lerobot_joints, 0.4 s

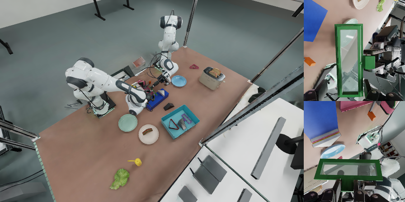R joints -27 12 59 -135 82 121 74, 343 -61 261, -29 91 -29, -85 -11 51, 22. L joints -60 5 10 -136 -114 131 19, 287 -35 251, -11 -93 -35, 52 -35 78, 60. Camera 871 -572 1204, -40 38 -83, 68 73 0
{"right_j1.pos": -26.7, "right_j2.pos": 11.7, "right_j3.pos": 59.2, "right_j4.pos": -135.1, "right_j5.pos": 82.3, "right_j6.pos": 120.8, "right_j7.pos": 74.2, "right_grip.pos": 26, "left_j1.pos": -60.1, "left_j2.pos": 4.6, "left_j3.pos": 10.0, "left_j4.pos": -136.4, "left_j5.pos": -114.2, "left_j6.pos": 131.0, "left_j7.pos": 18.8, "left_grip.pos": 72}

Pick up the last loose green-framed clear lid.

{"right_j1.pos": -26.4, "right_j2.pos": 11.8, "right_j3.pos": 59.1, "right_j4.pos": -135.3, "right_j5.pos": 81.8, "right_j6.pos": 121.3, "right_j7.pos": 74.4, "right_grip.pos": 1, "left_j1.pos": -60.1, "left_j2.pos": 4.1, "left_j3.pos": 10.1, "left_j4.pos": -136.8, "left_j5.pos": -114.3, "left_j6.pos": 131.5, "left_j7.pos": 18.8, "left_grip.pos": 71}
